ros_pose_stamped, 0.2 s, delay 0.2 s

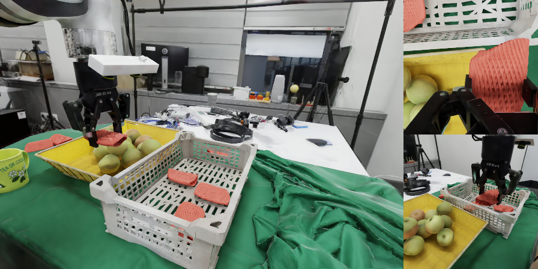R 386 64 185, 3 -3 -100, -100 3 -3, 60. Camera 93 -297 357, 86 38 -34, 42 -91 5
pose: {position: {x: 0.3857, y: 0.0644, z: 0.1853}, orientation: {x: -0.695, y: 0.719, z: -0.020, w: 0.002}}
gripper: {position: 0.0602}

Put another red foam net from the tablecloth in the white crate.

pose: {position: {x: 0.4272, y: 0.0181, z: 0.1822}, orientation: {x: -0.705, y: 0.709, z: 0.000, w: -0.001}}
gripper: {position: 0.0212}
